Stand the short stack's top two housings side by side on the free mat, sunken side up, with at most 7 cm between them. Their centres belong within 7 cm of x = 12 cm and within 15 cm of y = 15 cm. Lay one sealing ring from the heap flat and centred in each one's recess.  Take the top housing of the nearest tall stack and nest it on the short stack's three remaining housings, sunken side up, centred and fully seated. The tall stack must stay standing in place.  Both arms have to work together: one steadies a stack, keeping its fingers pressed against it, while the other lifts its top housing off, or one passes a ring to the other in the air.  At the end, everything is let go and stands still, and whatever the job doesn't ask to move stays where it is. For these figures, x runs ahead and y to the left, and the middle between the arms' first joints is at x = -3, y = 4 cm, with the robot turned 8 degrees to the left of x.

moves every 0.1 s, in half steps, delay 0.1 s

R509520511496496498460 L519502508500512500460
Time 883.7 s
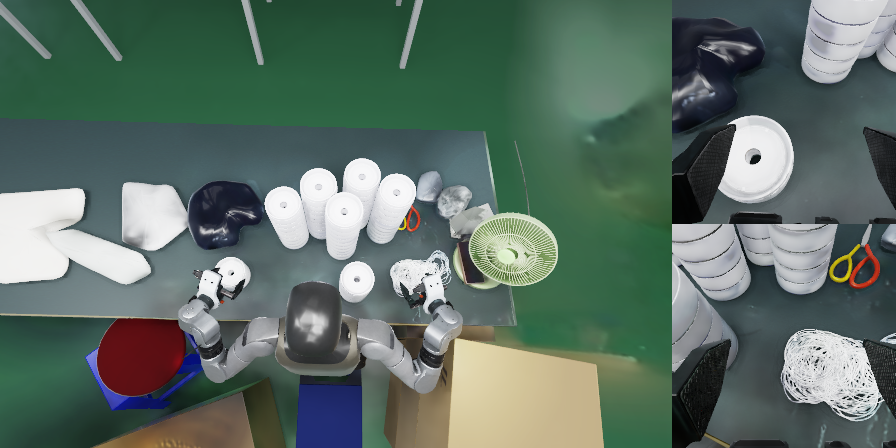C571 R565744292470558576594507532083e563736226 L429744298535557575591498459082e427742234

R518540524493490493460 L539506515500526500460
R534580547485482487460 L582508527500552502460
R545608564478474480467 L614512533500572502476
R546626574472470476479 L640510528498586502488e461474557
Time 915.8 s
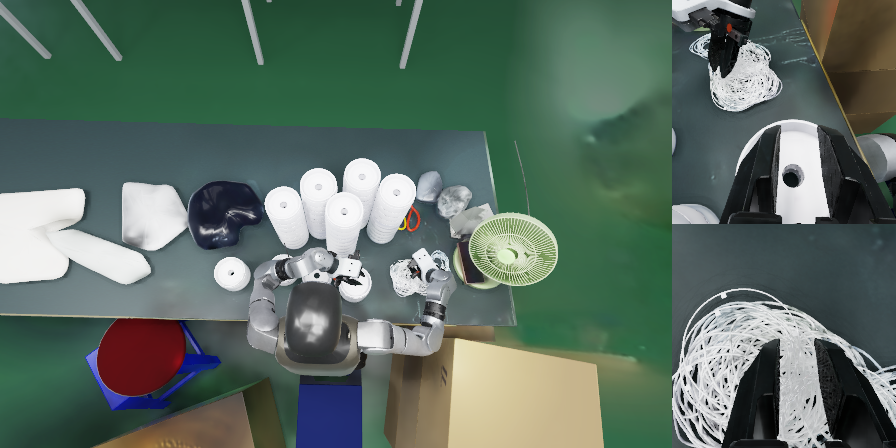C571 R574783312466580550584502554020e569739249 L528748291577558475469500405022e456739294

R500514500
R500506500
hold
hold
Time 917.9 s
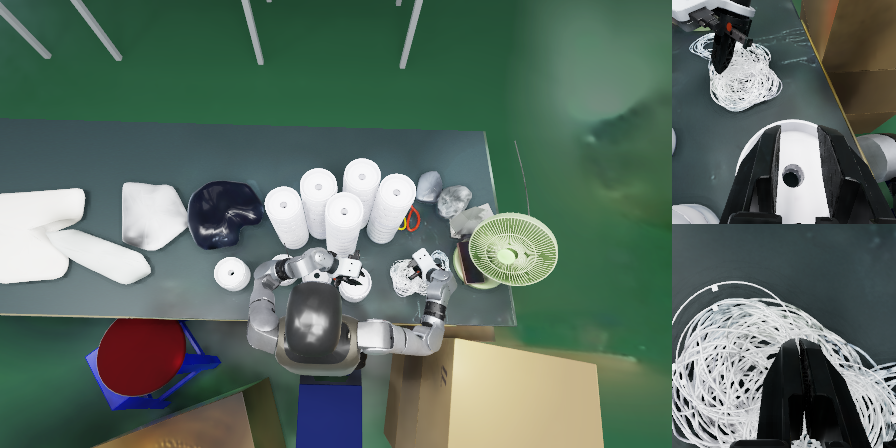C571 R574782311467581549584500555001e570738249 L528748291577558475469500405022e456739294

R436394497500480502500
R412380497500474502500
R385390488500464502500
R369408481500460504500
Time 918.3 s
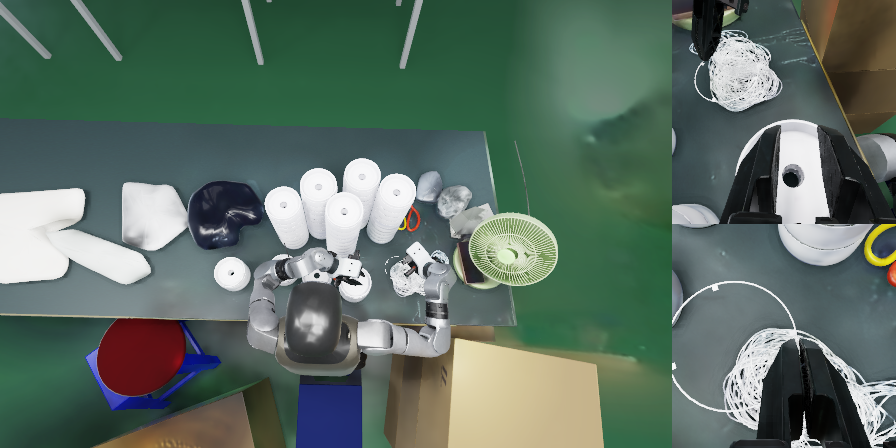C571 R561761311461581544574499567001e573731249 L528748291577558475469500405022e456739294

R385450479500464504500
R410484477498472504500
R449506482496486504500
R477506492498494504500
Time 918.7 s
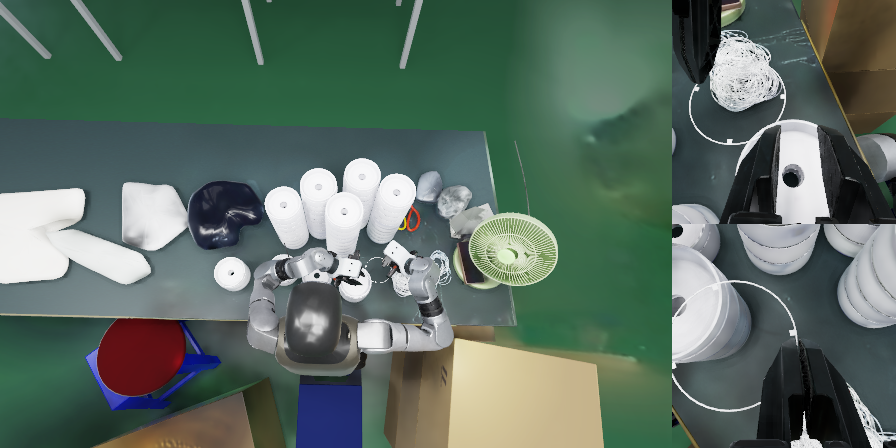C571 R545755309453580537561500579001e574729252 L528748291577558475469500405022e456739294

R494502498
hold
hold
hold
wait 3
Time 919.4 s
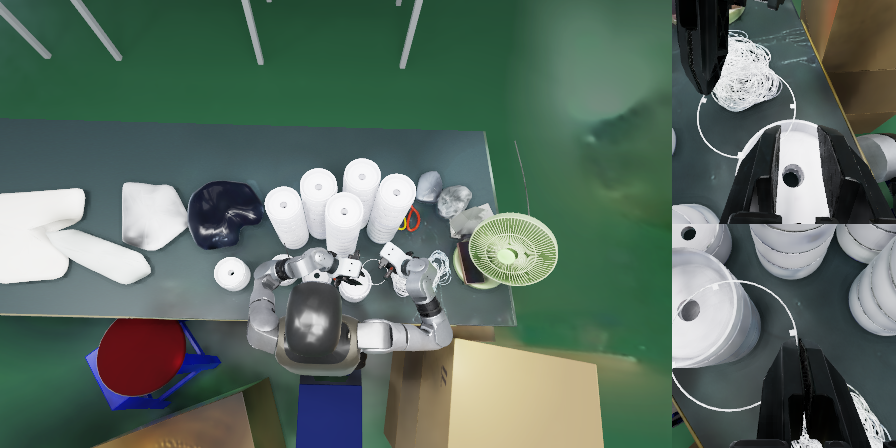C571 R543755308451580536560501580001e574729253 L528748291577558475469500405022e457739294

L518510497
L535522493
L547532492
L549536494
L535532495
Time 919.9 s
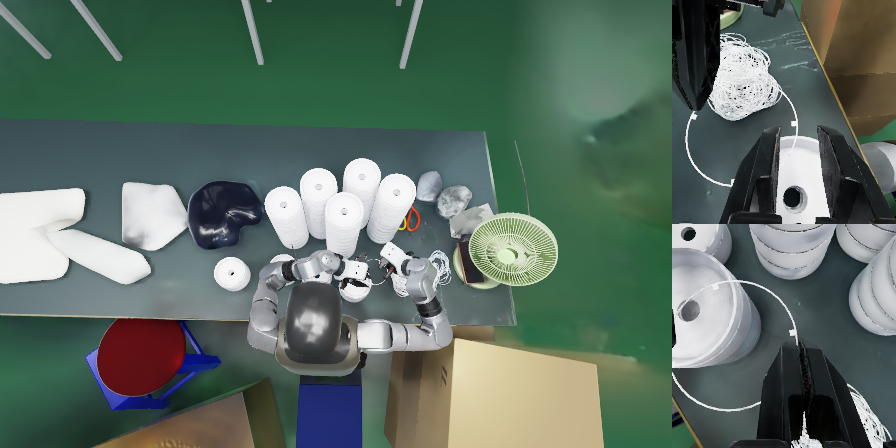C571 R544755308451580536560501580001e574729253 L534751290577558475469500405022e460740294

L520526498
L508518499498498502492
L506510497498500500492
L504506496498500500481
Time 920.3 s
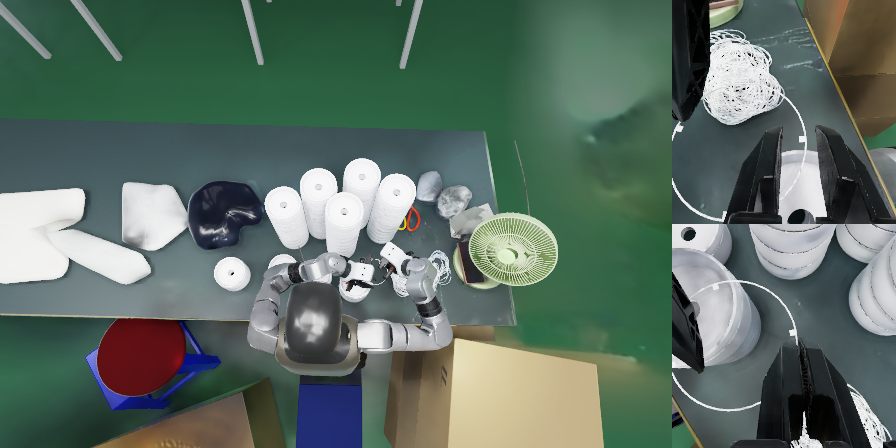C571 R544755308451580536560501580001e574729253 L538755290577559475470499405017e463741293

L502504498500500500485
L502504498500500500495
L500502496
L500502496
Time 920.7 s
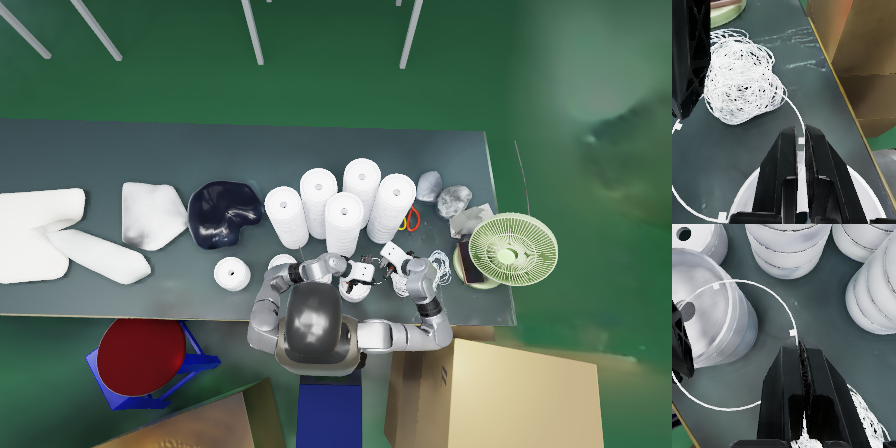C571 R544755308452580537561500579001e574729253 L538756290577559476471500404004e463741292

L500502496
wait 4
R498498500500500500517
R498498500500500500517
R500488502500500498512
R504482502 L502496504
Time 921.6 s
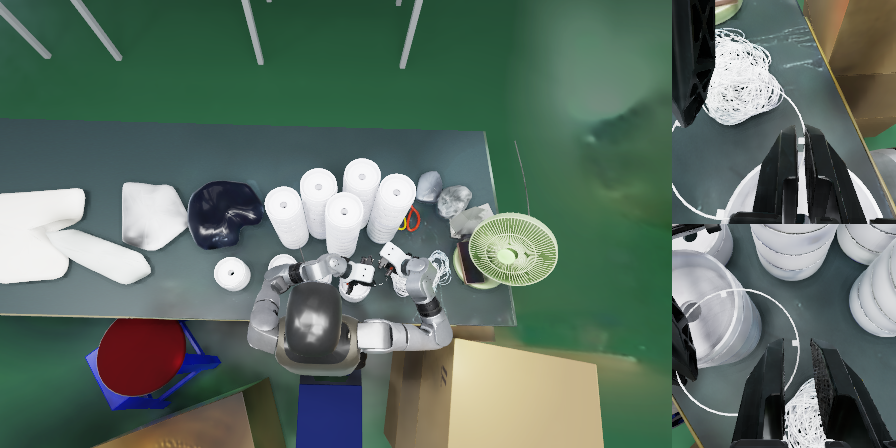C571 R543754308451579536560501580015e574729253 L538756289577559475470500405003e463742292

R526482500502510500500 L478494504500496498498
R546488498504520504500 L453492506498496496498
R585488495507526507500 L409488509499492492498
R611482493511526509500 L379484508497490490498
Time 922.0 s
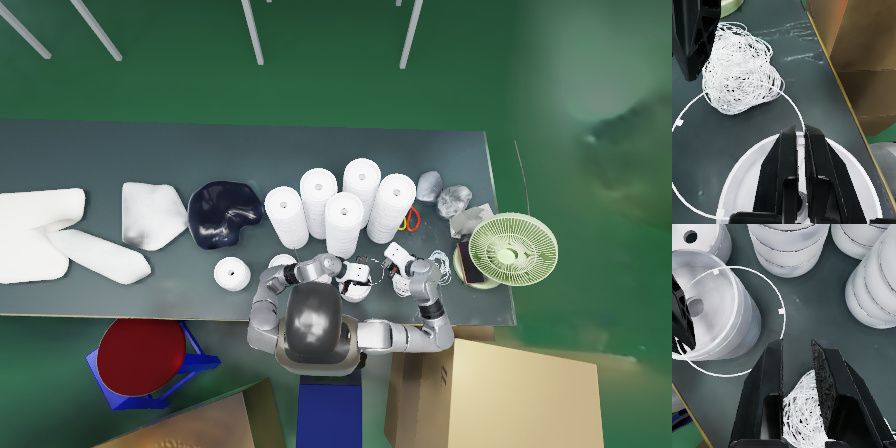C571 R547753306451579537563503577016e574728250 L532757290578558477472499404003e457743290

R607478495514520505500 L361488507499486488498
R588478499512516501500e505476468 L361490507503482486498
R550484500508508499500e506470480 L373514512507468493498
R524490502504504500500 L384534519508458497498
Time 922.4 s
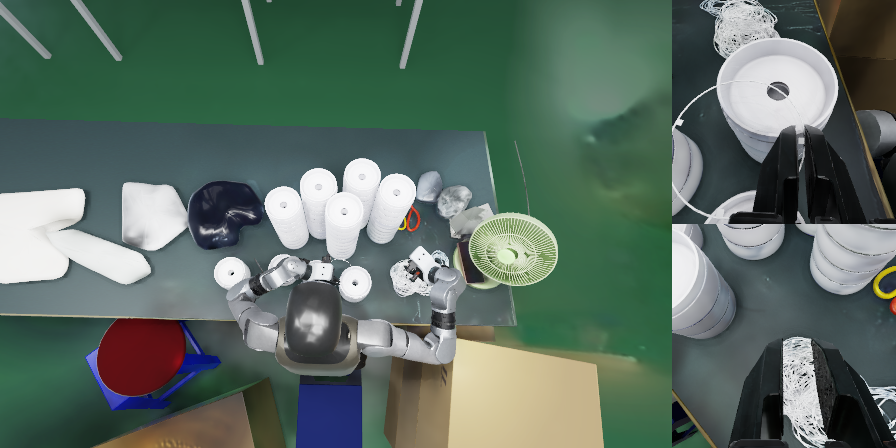C571 R563751304452575546571502570016e574727243 L507759291582555485484496401003e435745278

R505492506 L428546520510456503498
R506496504 L462548527513460509498
R506498502 L490526519511476507498
R506498502e502488496 L495514510506490504498
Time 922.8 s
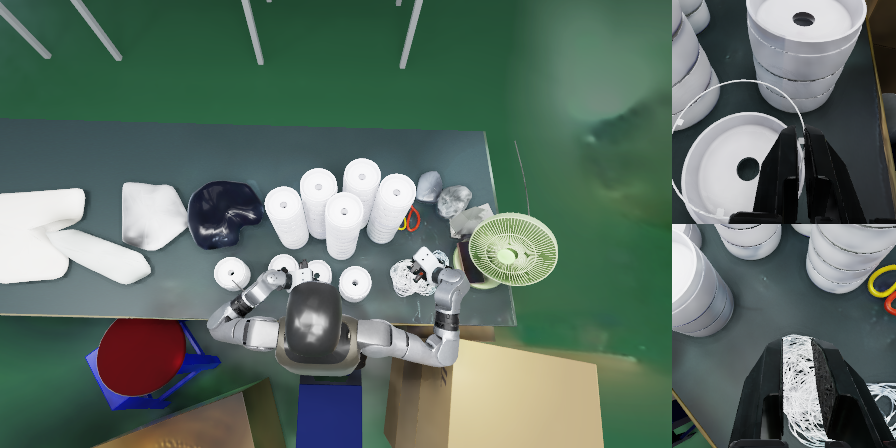C571 R564750304452574547571502570016e575725242 L495767294582557508510499401003e425744261

R506500502e502488496 L498506498
L498506496
L498506496
L498506496
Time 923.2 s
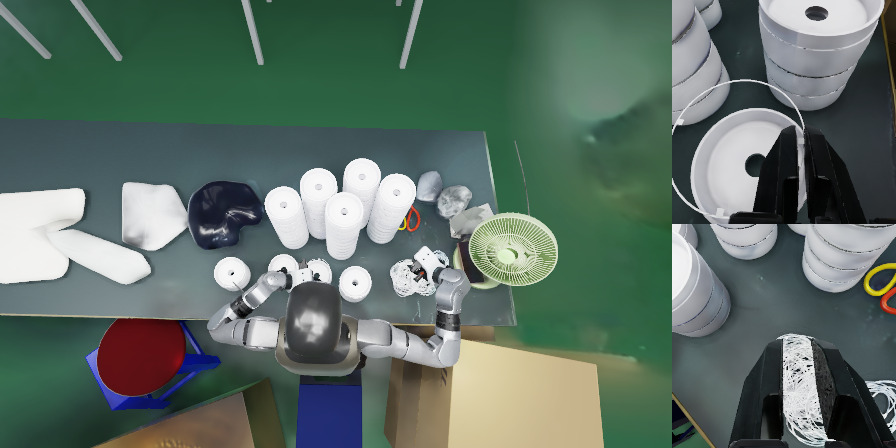C571 R565749305453574547572501570016e575723241 L496767294582557509511500401003e425745260

L496504496
L496504498
hold
hold
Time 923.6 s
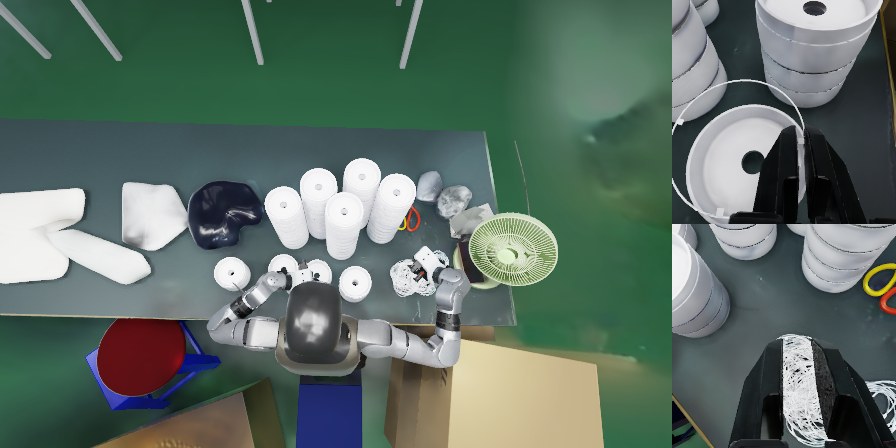C571 R565749305453574548572501569016e575723241 L495768294581557508511499401003e425744260

hold
hold
L498508500490500501498
L496516502480500502498
L496534502472500504498
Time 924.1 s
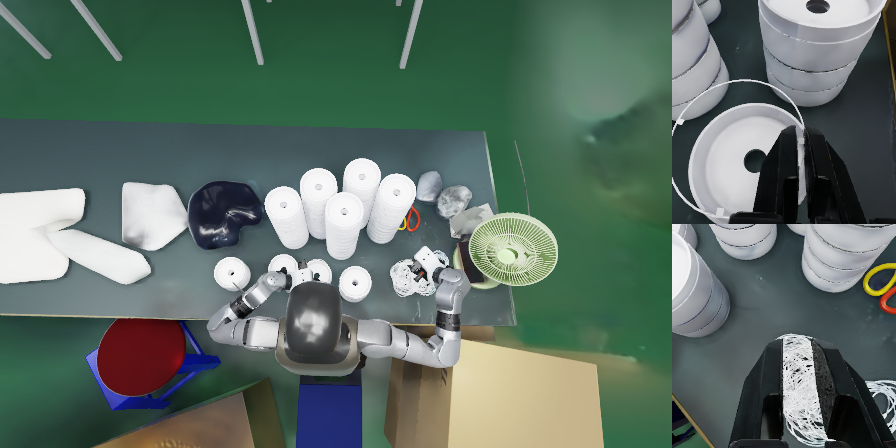C571 R565750305453574548572501569016e575723241 L495769295581558508511498401003e425745260

L496548496468502503498
L498548496478502502498
L500538496490502499498
L502522498
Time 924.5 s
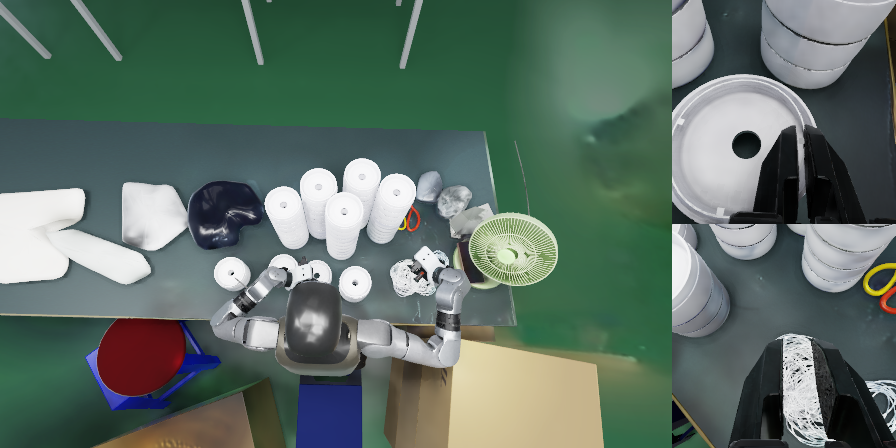C571 R565750305453574548572501569016e575723241 L494776295580560499511484402003e427746262

L502516498
L502506498
hold
hold
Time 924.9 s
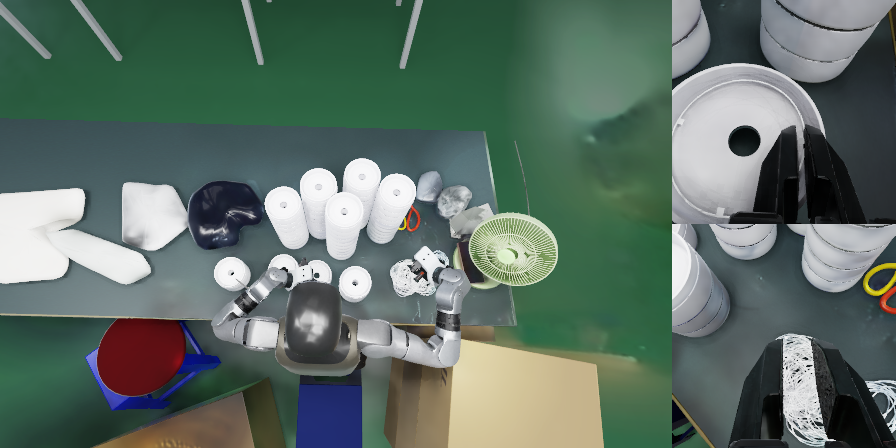C571 R565750305453574548572501569016e575723241 L494779295580560499511483402003e427746262

hold
L502500502498500500514
L502500504498500500508
L502498504500500500505
hold
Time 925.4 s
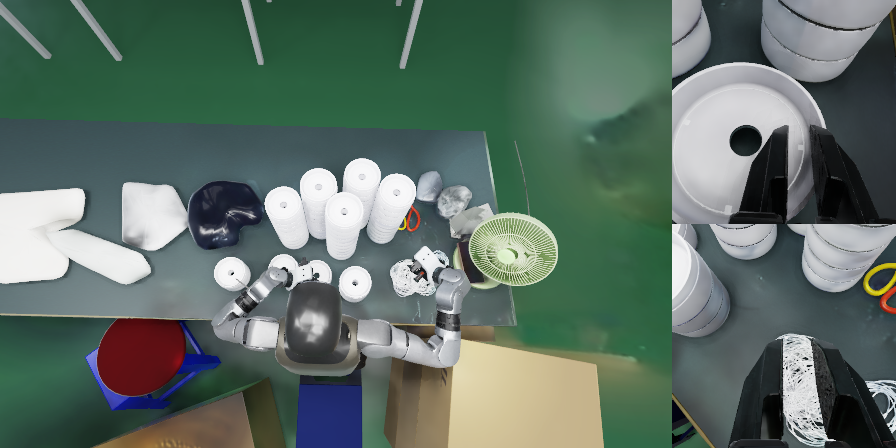C571 R565750305453574548572501569016e575723241 L494779295580560499511483402012e427746262

L502482500
L502464500
L500434506502502498515
L495414512502502496515
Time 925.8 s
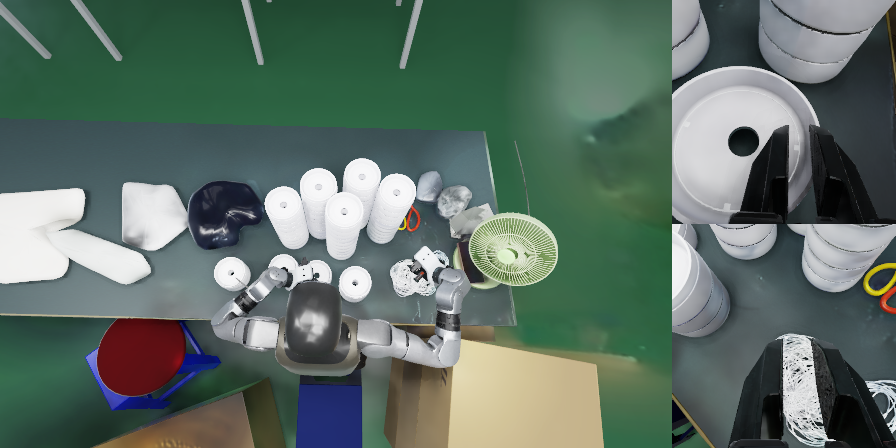C571 R565750305453574548572501569016e575723241 L494776295579561498511483402014e427745263

L485386515502506496509
L475366516502508494500
L470352518504510494500
L468350517502510494500
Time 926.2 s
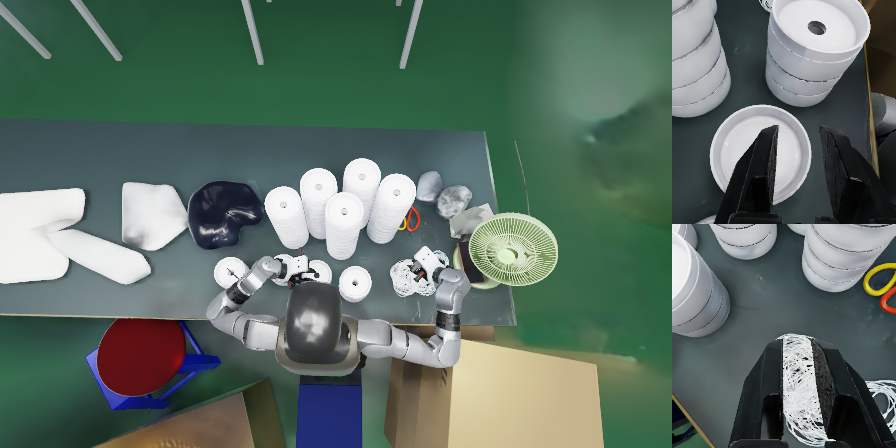C571 R565750305453574548572501569016e575723241 L491757298580560496506486401025e425739271

L472348520502510494500
L474350524501508492500
L491352531501504492500
L503356538501502492500
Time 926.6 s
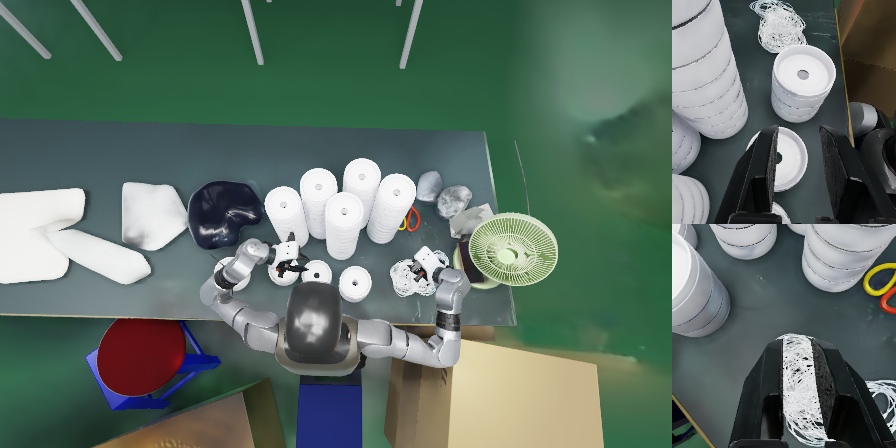C571 R565750305453574548572501569016e575723241 L487730302581559494498492400025e425724282

L528370546500500494500
L541384558498494496500
L562402571500488498500e569402542
L574414578502484500500e578406530
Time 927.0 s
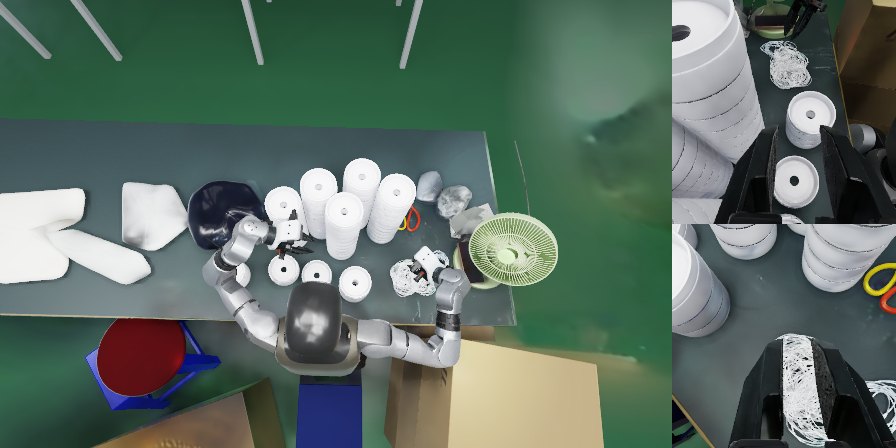C571 R565750305453574548572501569016e575723241 L493706309582556494494498400025e432707292

L567442568502486500500
L552462554502486500500
L523482536500488500500
L508486519502494500500
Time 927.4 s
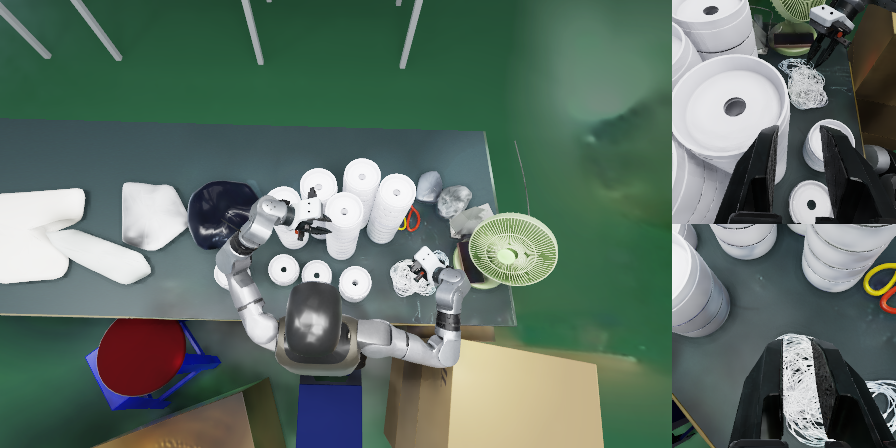C571 R565750305453574548572501569016e575723241 L504697318582557499500499400025e443695296

L499490510
L502488504
L502488500
L502488500
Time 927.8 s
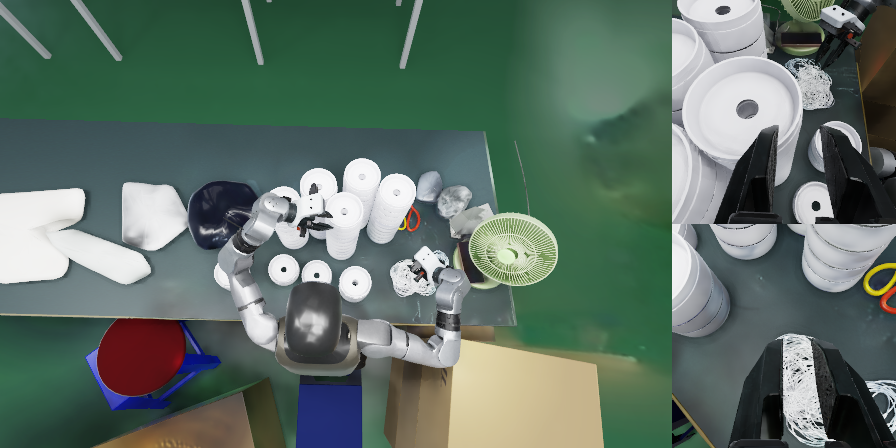C571 R565750305453574548572501569016e575723241 L505697320582558501502499400025e444694296

L500490500
L500492500
L500496500
hold
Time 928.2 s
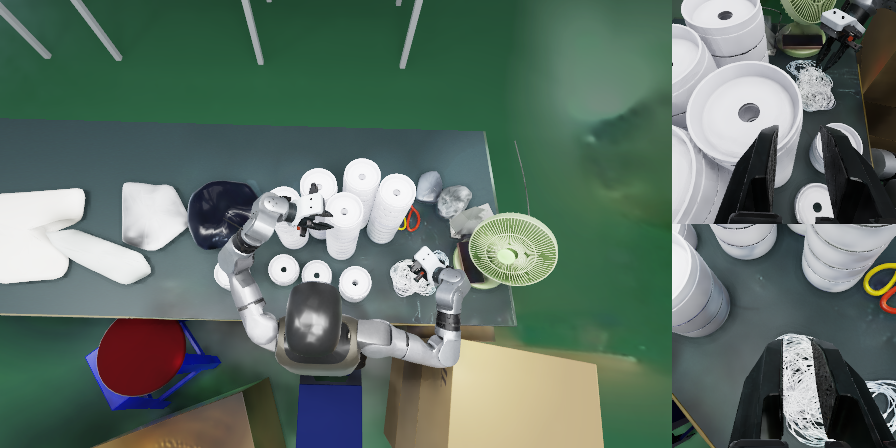C571 R565750305453574548572501569016e575723241 L505696320582557502503500400025e445694296

hold
L520504500
L542512499
L554530498
L554544500
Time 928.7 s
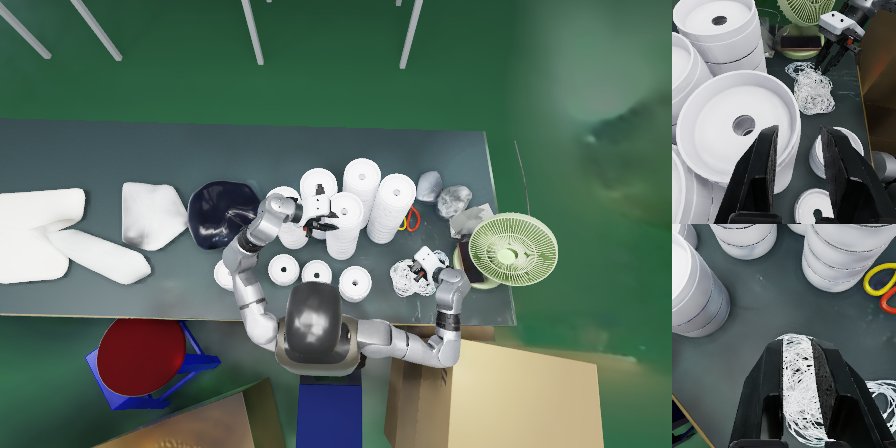C571 R565750305453574548572501569016e575723241 L510697320582558502502500400025e448695298

L534544497
L514538495
L500522496
L503508492
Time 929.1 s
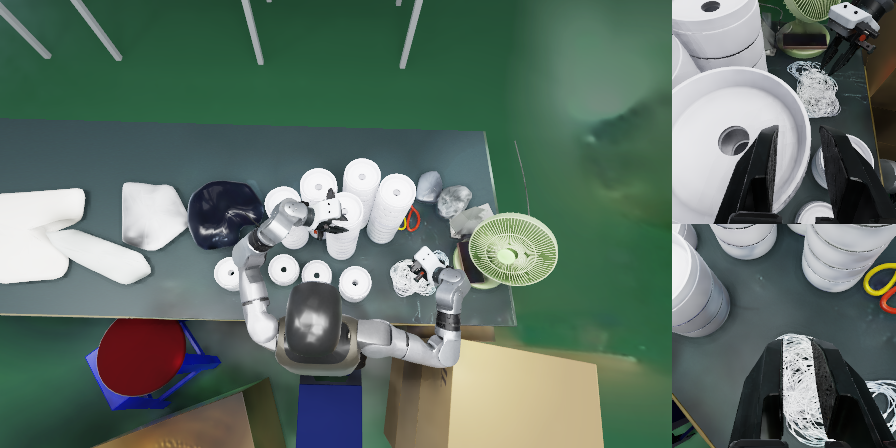C571 R565750305453574548572501569016e575723241 L515705321582558502503500400025e451700300

L502498494
L500500494
L500500494
L500500494
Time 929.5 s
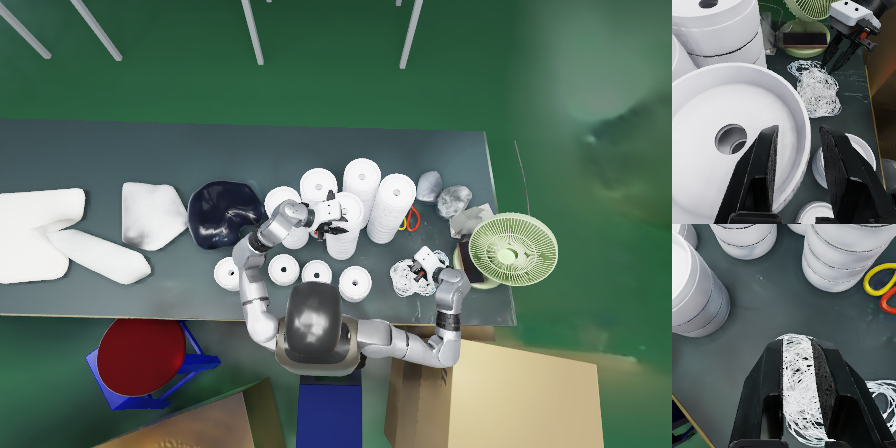C571 R565750305453574548572501569016e575723241 L515705321582558503503500400025e451701301

hold
hold
hold
hold
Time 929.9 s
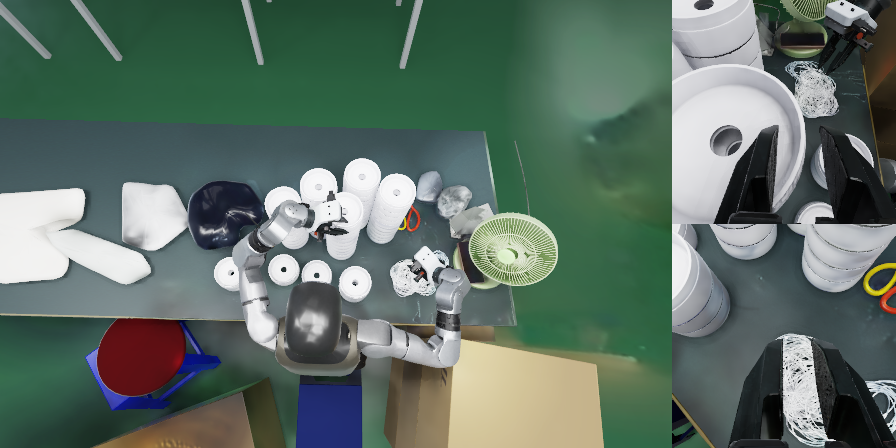C571 R565750305453574548572501569016e575723241 L515705320582557502502500400025e450702301

L502500498500498500485
L502500498500500500485
L502500496498500500481
L500502498498500500488
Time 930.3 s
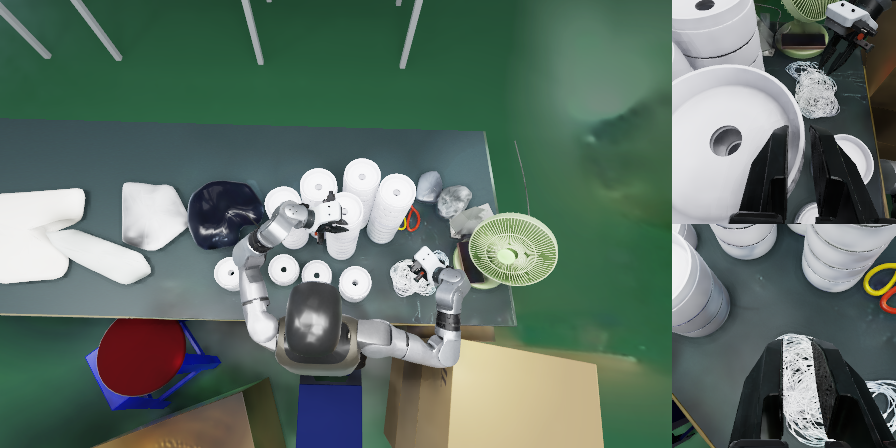C571 R565750305453574548572501569016e575723241 L515705320582557502503500400008e451702301

L500502498
L500500498
L502494498e494484496
L502488500e495478494
